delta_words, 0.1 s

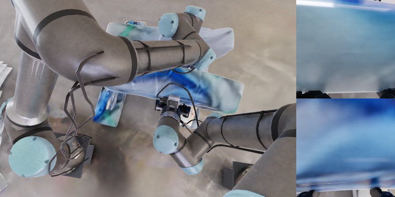R 102 761 206, 20 77 61, 97 -6 -25, 88. L 109 762 304, -18 80 -58, -97 -6 23, 87. Camera 937, -2 96 28, 100 2 0

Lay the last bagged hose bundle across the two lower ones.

R left 39 up 4 away 6 tipaway 1 ccw 2 L left 42 down 1 near 1 ccw 2
